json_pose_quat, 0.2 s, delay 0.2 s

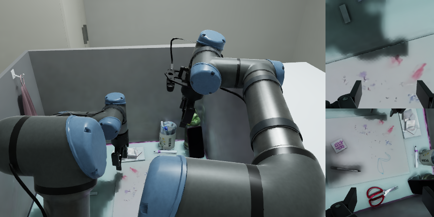R 500 -207 386, 25 19 -95, 96 -19 22, 87. L 603 23 113, 0 0 -100, 95 -31 0, 74. Camera -263 -37 869, 86 -11 -50, -13 -99 0
{"right": {"position": [0.500, -0.207, 0.386], "rotation": [0.009, 0.755, 0.636, 0.159], "gripper": 0.087}, "left": {"position": [0.603, 0.023, 0.113], "rotation": [0.001, -0.810, -0.587, 0.002], "gripper": 0.074}}

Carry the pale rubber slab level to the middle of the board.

{"right": {"position": [0.591, -0.152, 0.294], "rotation": [0.003, 0.594, 0.797, 0.110]}, "left": {"position": [0.686, 0.059, 0.134], "rotation": [0.001, -0.673, -0.739, 0.002]}}
